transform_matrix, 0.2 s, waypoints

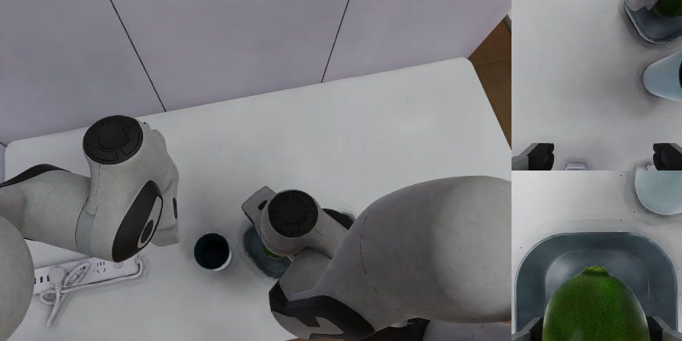R 274 -33 45, -1 0 -100, 87 49 -1, 59. L 389 169 150, 0 0 -100, -100 0 0, 74. Camera 187 39 835, 30 -6 -95, -21 -98 0
right matrix: -0.494 0.869 -0.005 0.274 0.869 0.494 -0.002 -0.033 0.001 -0.006 -1.000 0.045; gripper: 0.059
left matrix: -0.003 -1.000 0.005 0.389 -1.000 0.003 0.000 0.169 0.000 -0.005 -1.000 0.150; gripper: 0.074

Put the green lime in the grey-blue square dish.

right matrix: -0.493 0.870 -0.007 0.275 0.870 0.493 0.001 -0.031 0.004 -0.006 -1.000 0.041; gripper: 0.058
left matrix: -0.003 -1.000 0.006 0.389 -1.000 0.003 -0.001 0.169 0.001 -0.006 -1.000 0.150; gripper: 0.076
